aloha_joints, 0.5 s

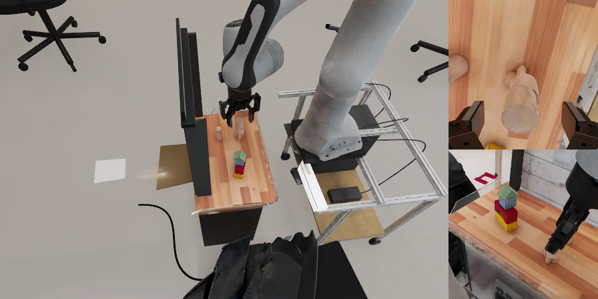R joints -37 -4 19 -173 35 159 -17, 249 -85 81, -4 21 -98, -99 -17 0, 65. Camera 396 537 819, -8 -57 -82, -99 14 1
[-0.653, -0.076, 0.337, -3.013, 0.619, 2.774, -0.300, 0.76]

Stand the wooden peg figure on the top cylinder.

[-0.686, -0.241, 0.331, -3.018, 0.546, 2.619, -0.210, 0.76]
